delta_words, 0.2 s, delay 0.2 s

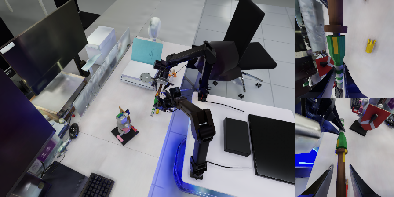R 81 900 767, -29 65 -70, -95 -14 27, 39. L 51 904 646, -74 62 26, 61 78 -12, 18. Camera 1023, 0 79 62, 100 0 0

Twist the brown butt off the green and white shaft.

R left 2 up 1 near 2 tipnear 1 tipleft 1 close 39 L right 0 tipaway 0 close 18
